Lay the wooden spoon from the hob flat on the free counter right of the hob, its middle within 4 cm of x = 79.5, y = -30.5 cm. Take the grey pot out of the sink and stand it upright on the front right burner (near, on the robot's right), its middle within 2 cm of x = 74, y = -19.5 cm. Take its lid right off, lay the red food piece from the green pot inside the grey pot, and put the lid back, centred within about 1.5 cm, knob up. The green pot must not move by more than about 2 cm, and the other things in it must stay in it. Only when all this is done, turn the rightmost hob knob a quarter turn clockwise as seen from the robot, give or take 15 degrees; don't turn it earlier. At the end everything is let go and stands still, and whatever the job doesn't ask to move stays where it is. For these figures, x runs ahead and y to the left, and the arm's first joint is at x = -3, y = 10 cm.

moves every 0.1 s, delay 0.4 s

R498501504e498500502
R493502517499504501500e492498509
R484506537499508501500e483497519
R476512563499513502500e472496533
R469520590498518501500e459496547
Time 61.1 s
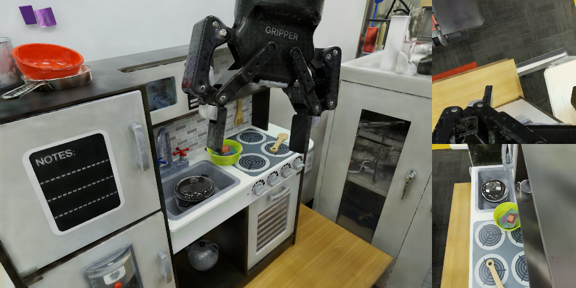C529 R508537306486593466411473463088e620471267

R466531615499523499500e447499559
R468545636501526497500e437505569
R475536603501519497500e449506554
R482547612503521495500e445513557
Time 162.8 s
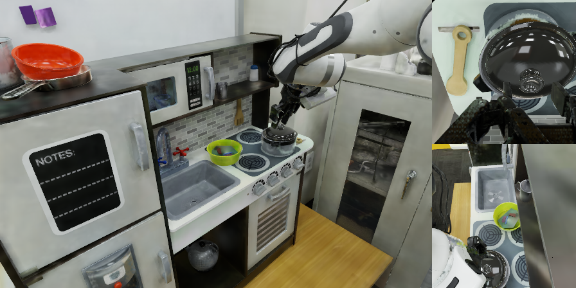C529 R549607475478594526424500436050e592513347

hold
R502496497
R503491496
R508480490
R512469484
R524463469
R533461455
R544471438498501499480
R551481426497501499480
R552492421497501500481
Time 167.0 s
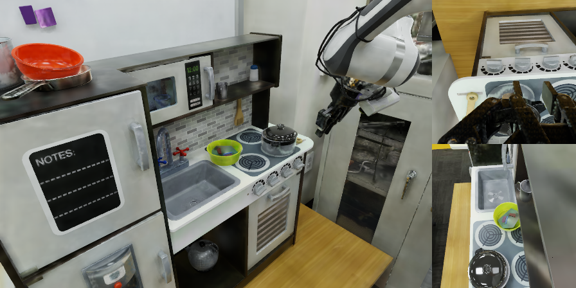C529 R574600438474594522420492440030e604483322

R486552482479514516500e490526532
R481551484479515518500e489529533
R477548487479517520500e488532534
R473545491480518521500e487534534
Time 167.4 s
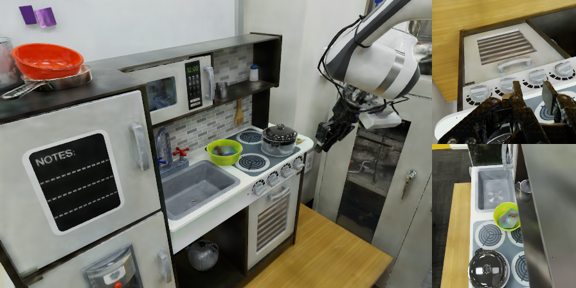C529 R572612429463592510416471453030e603486326

R472543496481518522500e486537534
R471539501483519523500e486539534
R472536507485519523500e485541533
R474533514487520524500e485542531
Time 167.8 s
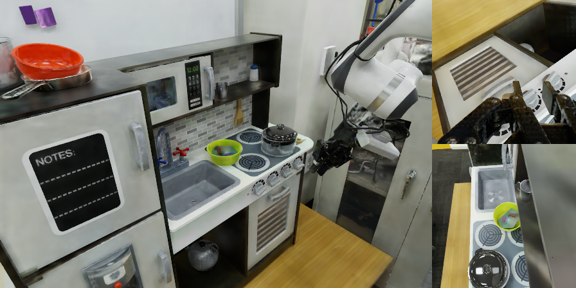C529 R566625421443582501420445478030e602492333

R477530520489521524500e485544530
R482527527491521523500e485545528
R488526532494521522500e485545526
R494523537497521521500e486546524
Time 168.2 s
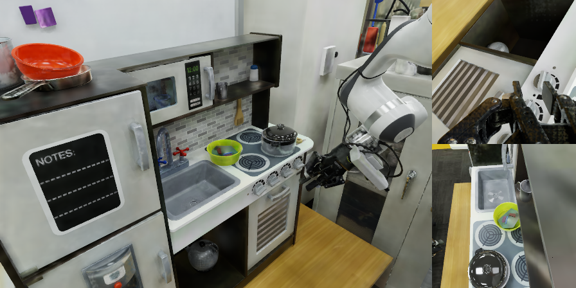C529 R557633420423564505436423505030e600500340

R501522540500521520500e486546522
R508520541502520519500e486546520
R514519541504519517500e486545518
R518518540505518515500e487544516
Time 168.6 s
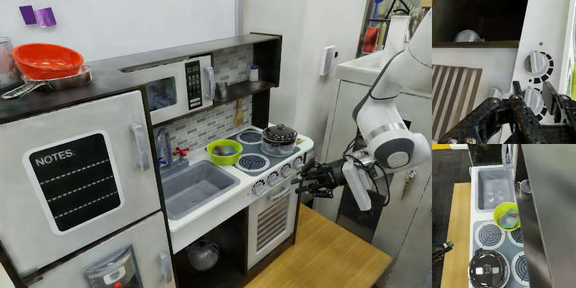C529 R553637428413543524462410523030e599510347

R521516537506517513500e487542514
R523514534507516511500e487540511
R524513530508514509500e487538509
R524511526508512507500e487536508
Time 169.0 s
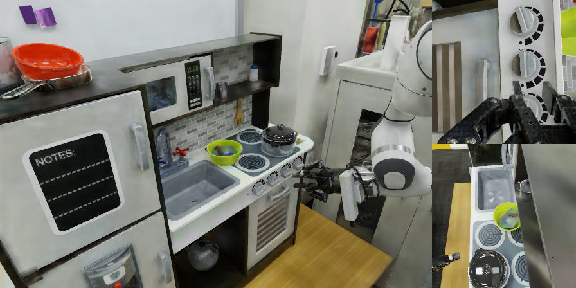C529 R559640441416523549488404525030e597520352

R522510522508510505500e488533506
R518509518508507504500e488531505
R513508513507505503500e489528504
R508508509505502502500e489524503
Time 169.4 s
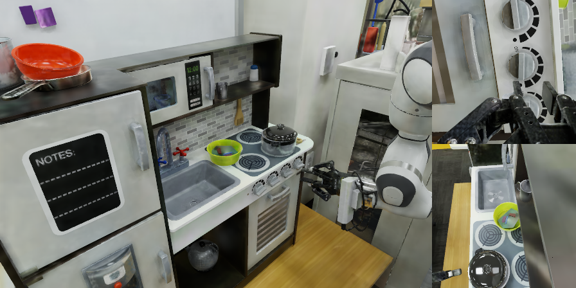C529 R569641451427510568504402518030e596528355

R501508505504500501500e489520502
R495507503502497500500e489517501
R491507501501496500500
R490507500501495500500
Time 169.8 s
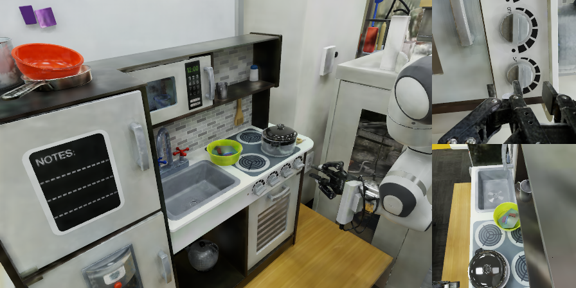C529 R578641456436502577509401510030e596532356

R489507499500495500500
R490508499500495500500
R490508499500495500500
R490508499500495500500
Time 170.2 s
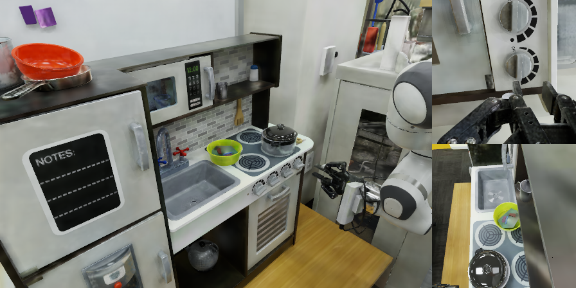C529 R579641457437500578509401508030e596534356

R490508499500495500500
R490508499500495500500
R490508499500495500500
R493507499499497501500
R496504500
hold
R502499501
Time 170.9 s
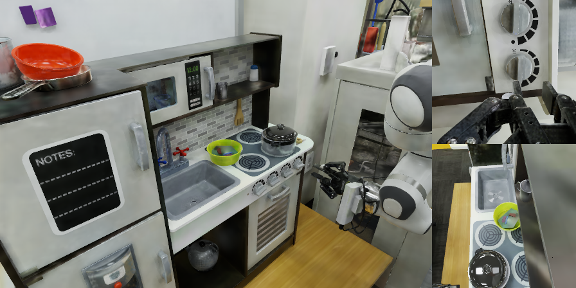C529 R578642457435500576508401507030e594535356

R502498501
R502498500
R502498500
R502499500
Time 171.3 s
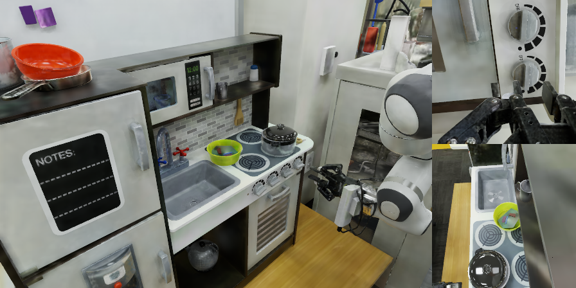C529 R576643457434500575508401507030e593537356

R502499500
R502499500
R502499500
R502499500
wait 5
R497499502
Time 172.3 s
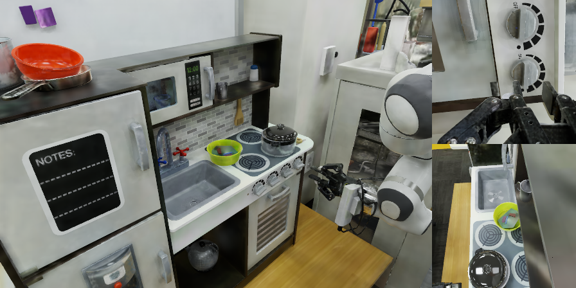C529 R577643457434500575509401508030e593537356

R494499506
R490499511
R486500515e512500503
R484502516e514501504
R488503513
R492502511
R494502509501499497500
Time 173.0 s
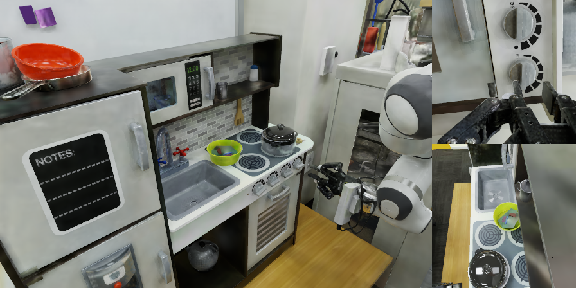C529 R575642458434499575510401508030e593537356

R494503509501499497500e518500504
R492503509501498497500e519500504
R492503508501498497500
R495501508501498497500
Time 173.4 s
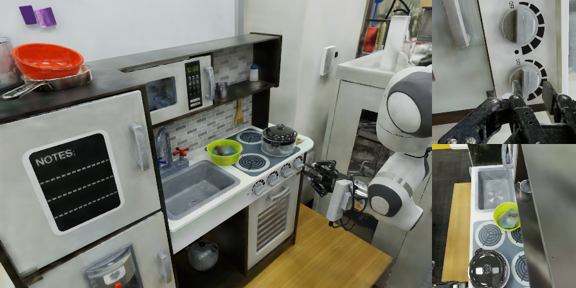C529 R572642462435499576512401508030e595538357

R495502507501498497500
R494502504501498496500
R494503502501498496500e513499502
R495503501501498496500e513498502
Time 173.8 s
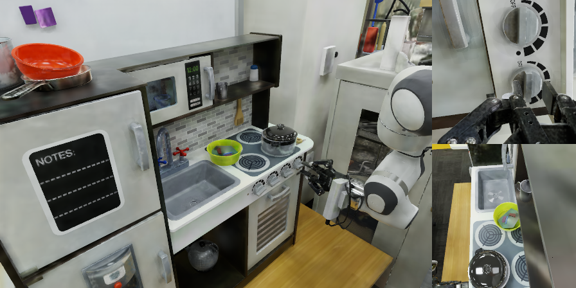C529 R571642464436498576512401508030e597538357

R497502501501498497500
R499500502501498497500
R499500502501498497500
R497500502501498497500
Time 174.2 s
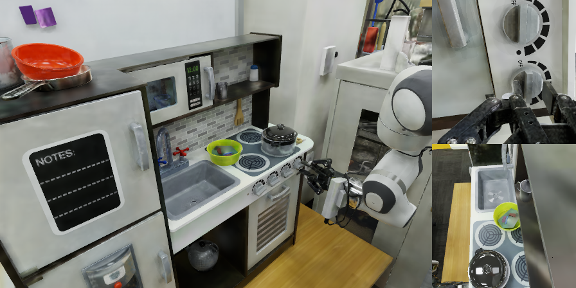C529 R570643464435499576512401508030e598539358

R496500501501498497500
R496500501501498497500
R497501501501498497500
R497501501501498496500
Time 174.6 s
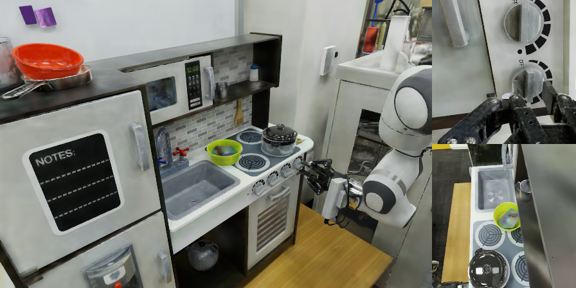C529 R571643465436498577512401508030e599539358

R497501501501498496500
R497500501501498497500
R497500501500498497500
R497500501500498497500
R497500501500498497500
R497500501501498497500
R497500501501498497500
R498499501501498497500
R498499501501498497500
R498499501
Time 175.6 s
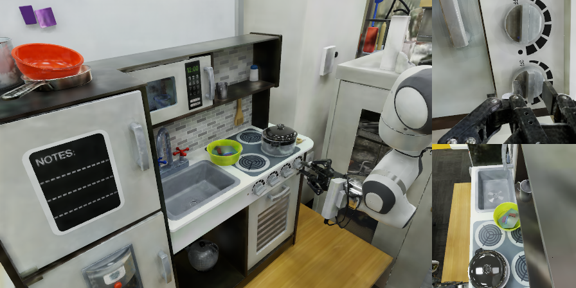C529 R570643464435499576511401508030e599539358

R498499501
hold
hold
hold
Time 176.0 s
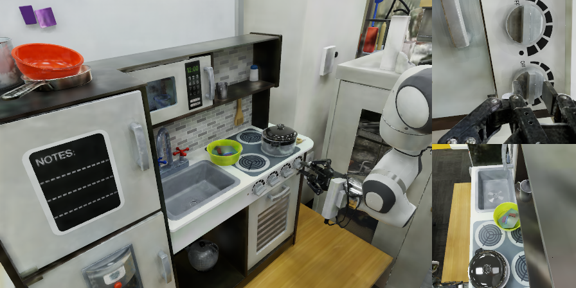C529 R570643465435499576511401508030e599539358

hold
hold
hold
R499498499
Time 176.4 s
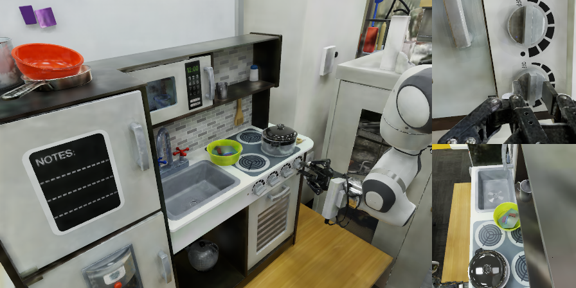C529 R570644465434500575509401508030e600539358

R499498499499501500470
R500498499499501500470
R500498499499501500471
R501498499500500500487
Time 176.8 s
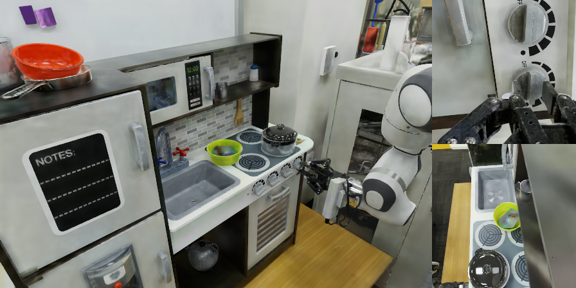C529 R570644465434500575509401507030e601539358

R501499498499501500491
R501499498499501500491
R501499498499501500491
R501499498
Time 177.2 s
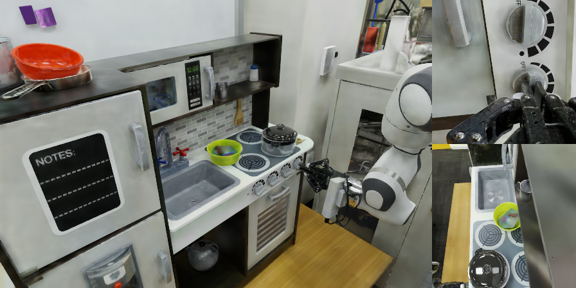C529 R569643465434500575509401507009e601538358

R501499498
R501499498
R501499498
R501499498
R501499498
R501499498
R501499498
R501499498
R501499498
R501499498
